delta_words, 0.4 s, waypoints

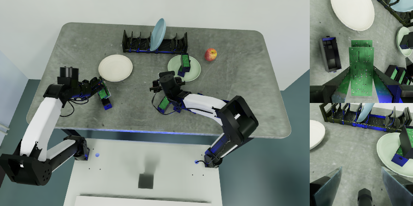R 64 797 549, -15 55 82, 98 -2 19, 63. L -234 736 458, 39 75 54, 79 -57 21, 35. Camera 920, 2 89 46, 100 -2 0

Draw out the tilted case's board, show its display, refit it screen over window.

R right 58 up 4 away 25 tipaway 1 cw 2 tipleft 1 open 1 L left 5 down 42 away 12 tipnear 16 ccw 2 tipleft 7 close 35
